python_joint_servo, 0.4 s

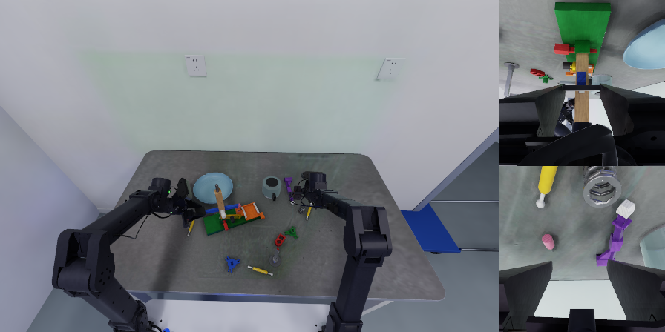R joints 1 116 75 -5 2 -2, 526 -288 72, 68 4 -73, -3 100 2, 58. L joints -3 95 65 -33 44 56, 369 166 139, 27 -70 -65, 93 37 -1, 40. Camera -75 -39 849, 70 1 -71, 2 -100 0
right.servo_j([0.016, 2.024, 1.303, -0.083, 0.034, -0.034])
right.gripper.move(0.058)
left.servo_j([-0.047, 1.651, 1.133, -0.578, 0.772, 0.972])
left.gripper.move(0.040)

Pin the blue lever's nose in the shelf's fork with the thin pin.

right.servo_j([-0.042, 2.087, 1.321, -0.005, 0.016, -0.056])
left.gripper.move(0.000)
